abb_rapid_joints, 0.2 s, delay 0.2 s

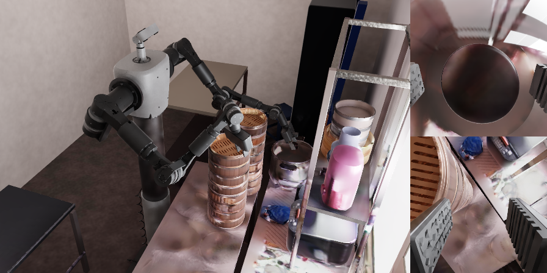R joints -31 77 67 -89 49 119 -17, 585 -195 570, 19 28 -94, 83 -56 0, 40. L joints -125 -84 100 -44 -9 49 -4, 757 541 159, 49 1 -87, 2 -100 0, 80. Camera 877 -1473 1540, -29 77 -56, 94 35 0
T_ROB_R: MoveAbsJ [-30.7,76.9,67.4,-88.5,49.1,118.9,-17.3], vmax, fine, tool0;
T_ROB_R: g_MoveTo 40.4;
T_ROB_L: MoveAbsJ [-124.6,-83.5,99.6,-44.3,-8.8,48.5,-3.6], vmax, fine, tool0;
T_ROB_L: g_MoveTo 80.0;

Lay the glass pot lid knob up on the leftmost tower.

T_ROB_R: g_MoveTo 40.0;
T_ROB_L: MoveAbsJ [-124.1,-83.3,99.4,-48.1,-8.8,51.4,-3.4], vmax, fine, tool0;
T_ROB_L: g_MoveTo 10.3;
